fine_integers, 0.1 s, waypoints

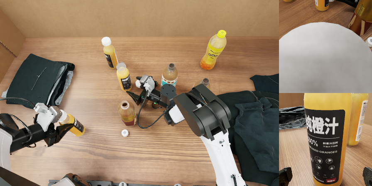R 428 88 62, 49 87 -6, 87 -49 -1, 85. L 229 318 149, 57 -53 -63, -67 -74 2, 51. Camera 49 8 752, 44 7 -89, 4 -100 -6
42821,8827,6241,-16350,-9435,-15307,8518,22921,31827,14852,24046,-9098,11363,5147

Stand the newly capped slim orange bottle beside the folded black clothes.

42865,8819,6238,-16376,-9366,-15338,8554,37816,32945,17722,24165,-8685,11902,3316
